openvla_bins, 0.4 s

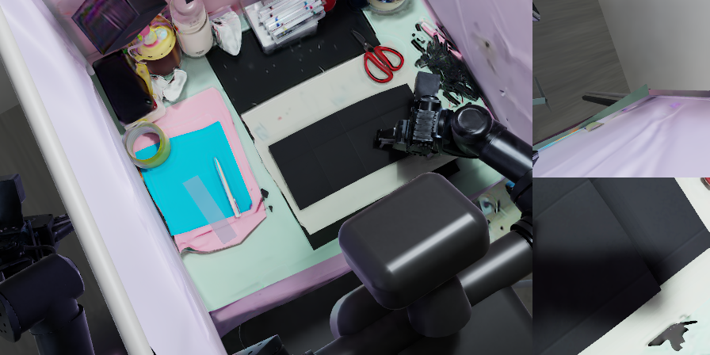R 313 -64 1515, -1 22 98, 98 21 -3, 104. L -394 60 1186, -7 -39 92, 99 -12 2, 107. Camera 1462, 0 -20 -98

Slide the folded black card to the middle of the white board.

130 120 130 128 125 121 240 128 128 128 128 128 128 255
